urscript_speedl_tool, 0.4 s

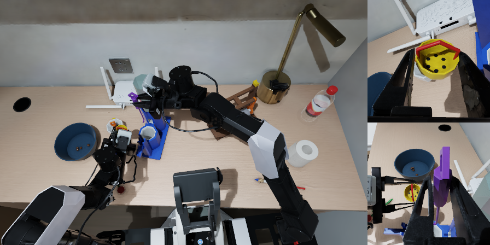R -168 544 364, -96 23 16, 16 -1 99, 16. L -251 677 327, -9 27 96, 89 46 -5, 39. Camera 851, -4 88 46, 100 5 0

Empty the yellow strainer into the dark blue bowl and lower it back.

speedl(in_tool([0.000, 0.000, 0.000, 0.00, 0.00, 0.00]), a=5) # right
rq_move(255) # right
speedl(in_tool([0.034, 0.128, -0.017, -0.47, 0.03, -0.92]), a=5) # left
rq_move(183) # left
